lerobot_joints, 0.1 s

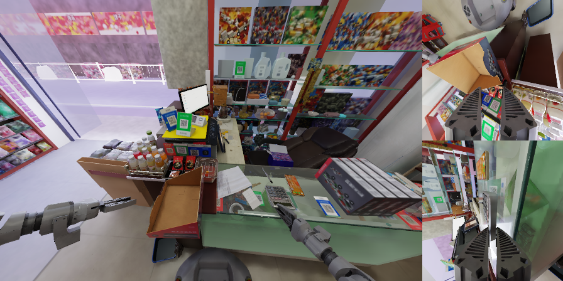R joints -92 -27 16 -84 114 -30 19, 391 -371 30, 90 24 -37, -39 2 -92, 19. L joints 135 65 -51 -99 108 -12 47, 343 400 192, 56 -60 -57, 41 80 -43, 58. Base. Camera 62 23 743, 81 0 -58, 0 -100 1
{"right_j1.pos": -92.4, "right_j2.pos": -27.3, "right_j3.pos": 15.8, "right_j4.pos": -84.4, "right_j5.pos": 113.6, "right_j6.pos": -30.3, "right_j7.pos": 18.9, "right_grip.pos": 16, "left_j1.pos": 135.0, "left_j2.pos": 64.6, "left_j3.pos": -51.4, "left_j4.pos": -99.4, "left_j5.pos": 107.6, "left_j6.pos": -12.0, "left_j7.pos": 47.3, "left_grip.pos": 48, "forward.pos": 0.0, "left.pos": 0.0, "turn_left.pos": 0.0}

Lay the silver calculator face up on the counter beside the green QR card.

{"right_j1.pos": -92.3, "right_j2.pos": -27.4, "right_j3.pos": 15.5, "right_j4.pos": -84.0, "right_j5.pos": 113.7, "right_j6.pos": -30.7, "right_j7.pos": 18.8, "right_grip.pos": 0, "left_j1.pos": 135.0, "left_j2.pos": 64.6, "left_j3.pos": -51.4, "left_j4.pos": -99.4, "left_j5.pos": 107.6, "left_j6.pos": -12.0, "left_j7.pos": 47.3, "left_grip.pos": 50, "forward.pos": 0.0, "left.pos": 0.0, "turn_left.pos": 0.0}
